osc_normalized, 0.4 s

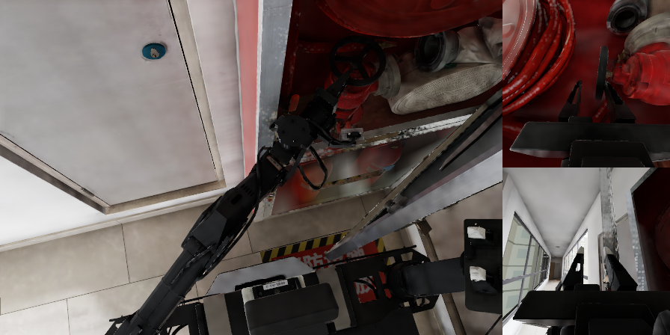R 39 -195 447, 23 57 79, 92 -39 0, 31. L 413 -235 178, 59 -78 20, 12 -16 -98, 36. Camera 51 46 862, 31 -7 -95, -23 -97 0

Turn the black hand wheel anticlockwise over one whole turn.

[0.000, 0.000, 0.000, 0.000, 0.000, 0.000, 0.36, 0.004, 0.001, -0.005, -0.005, -0.002, 0.002, 0.27]
